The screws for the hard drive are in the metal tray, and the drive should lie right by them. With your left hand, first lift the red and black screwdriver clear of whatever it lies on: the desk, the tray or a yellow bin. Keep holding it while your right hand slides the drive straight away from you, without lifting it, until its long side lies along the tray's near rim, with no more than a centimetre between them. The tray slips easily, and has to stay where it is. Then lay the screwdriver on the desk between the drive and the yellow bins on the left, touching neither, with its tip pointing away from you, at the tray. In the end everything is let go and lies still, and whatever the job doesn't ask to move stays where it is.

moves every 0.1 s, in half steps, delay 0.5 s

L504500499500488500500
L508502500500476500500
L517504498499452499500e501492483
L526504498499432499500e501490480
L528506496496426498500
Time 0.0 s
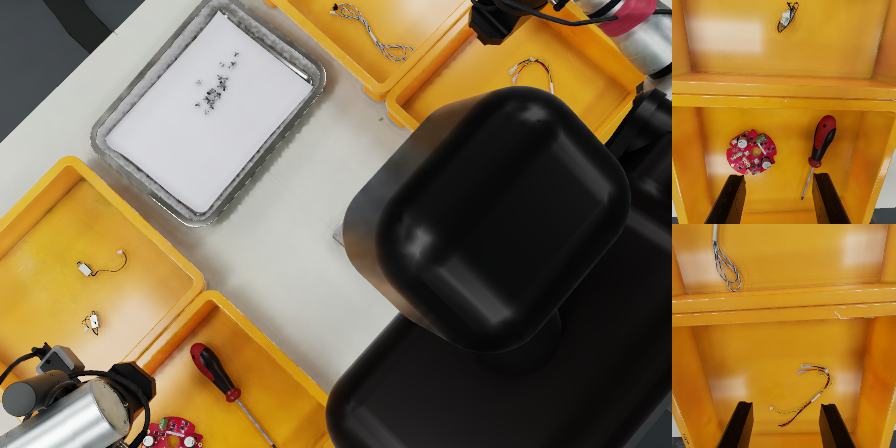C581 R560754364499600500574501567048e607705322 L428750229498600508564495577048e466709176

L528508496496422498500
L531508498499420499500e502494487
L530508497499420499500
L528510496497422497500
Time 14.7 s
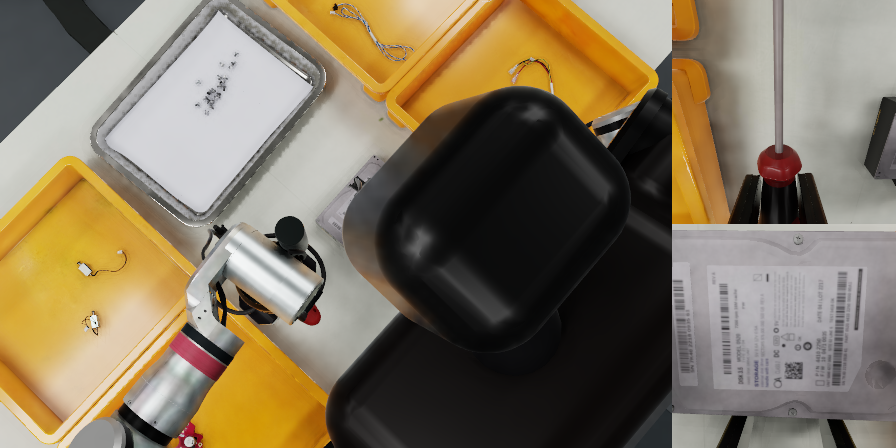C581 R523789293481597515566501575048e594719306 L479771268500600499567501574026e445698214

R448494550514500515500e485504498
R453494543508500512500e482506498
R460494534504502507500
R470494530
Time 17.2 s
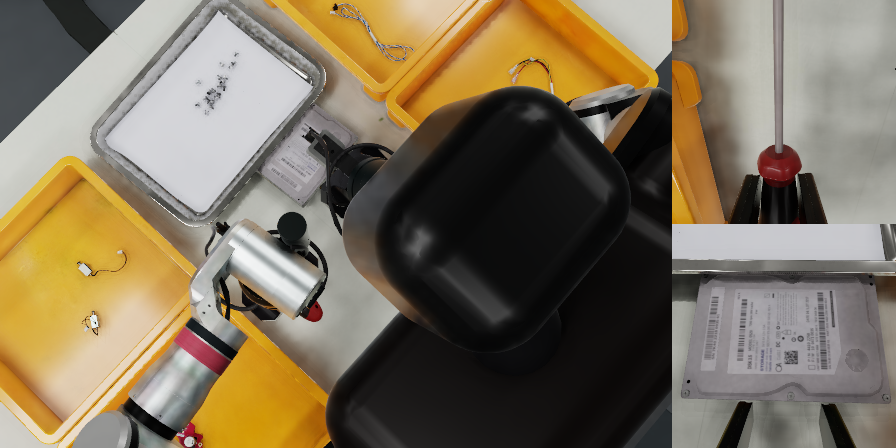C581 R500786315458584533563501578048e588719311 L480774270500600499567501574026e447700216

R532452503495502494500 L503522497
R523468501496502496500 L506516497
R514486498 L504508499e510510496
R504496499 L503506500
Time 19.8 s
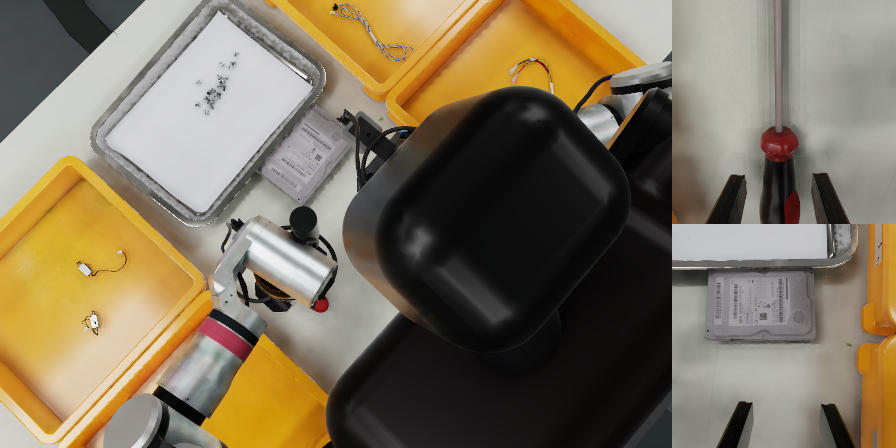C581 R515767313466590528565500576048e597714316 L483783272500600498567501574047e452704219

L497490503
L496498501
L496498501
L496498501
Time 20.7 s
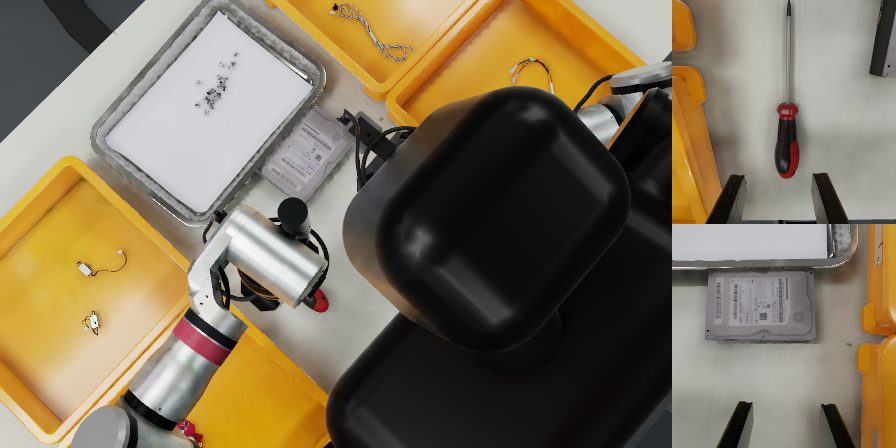C581 R515767313466590528565500576048e597714316 L480766272500600498567501574047e447699218

hold
hold
hold
hold
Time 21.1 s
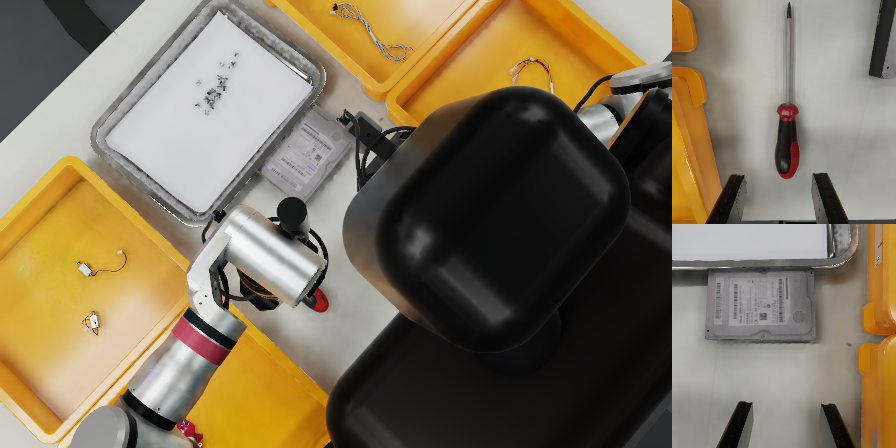C581 R515767313466590528565500576048e597714316 L480766272500600499567501574047e447698218

hold
hold
hold
hold
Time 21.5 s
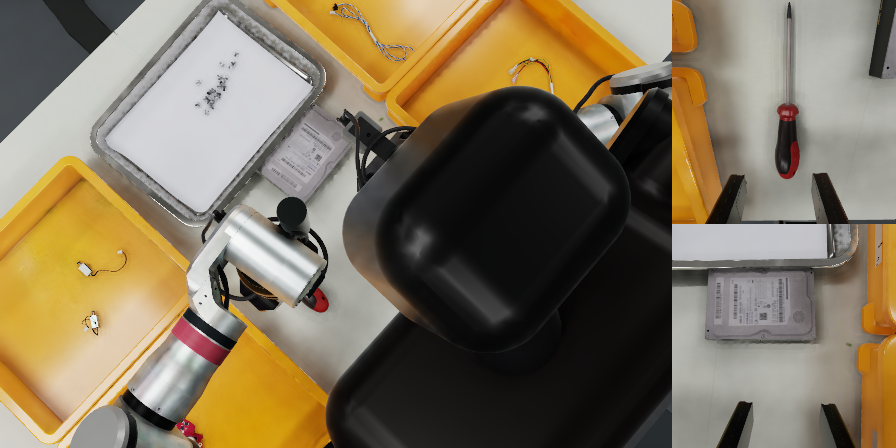C581 R515767313466590528565500576048e597714316 L480766272500600499567501574047e447698218

hold
hold
hold
hold
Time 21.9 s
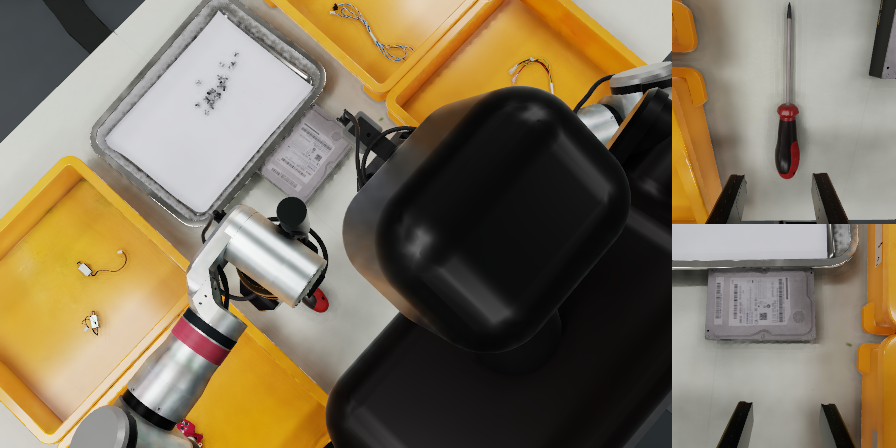C581 R515767313466590528565500576048e597714316 L480766272500600499567501574047e447698218

done
